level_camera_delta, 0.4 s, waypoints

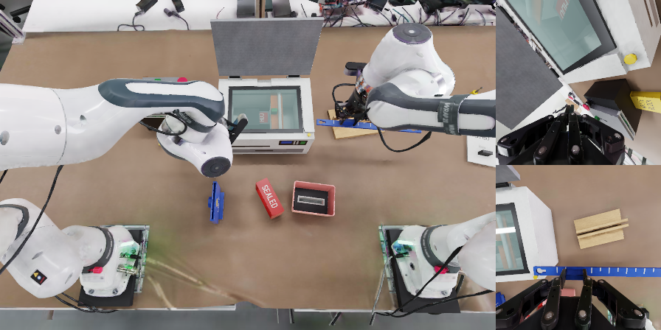R 311 739 398, -1 100 -2, 100 1 -10, 36. L -150 711 478, -17 49 86, -59 65 -49, 1. Camera 938, -2 95 32, 100 2 0

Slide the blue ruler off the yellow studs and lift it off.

R557521494502497501464 L551509531482510511499
